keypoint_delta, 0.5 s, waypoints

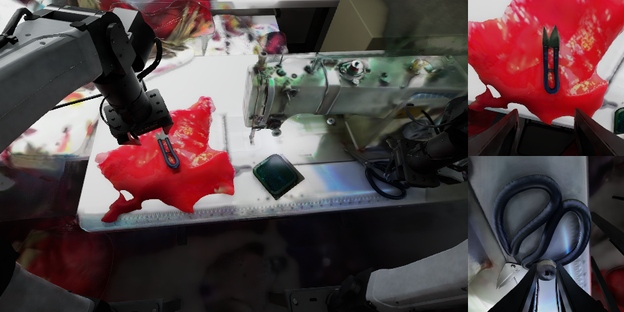R 407 513 241, 0 99 11, -10 11 -99, 19. L -161 418 283, 2 99 11, 90 -6 43, 58. Camera 564, 3 87 49, 100 -3 0

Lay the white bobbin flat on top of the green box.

R294497480487484538507493564 L500500500504499502496500498
